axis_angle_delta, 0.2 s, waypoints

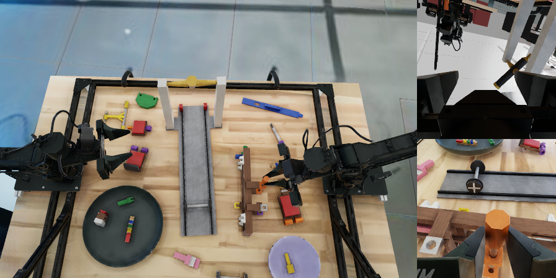R -40 -197 124, -11 85 -52, 99 13 -1, 17. L 43 223 197, 25 -97 1, 94 24 -25, 80. Camera -307 -1 1037, 40 -1 -92, 1 -100 2

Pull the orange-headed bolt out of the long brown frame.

right position: 0.0 0.0 1.4; rotation: 0.98 0.17 -0.12 1.3; gripper: 0.0
left position: 0.0 0.0 0.0; rotation: 0.63 -0.02 0.78 0.1
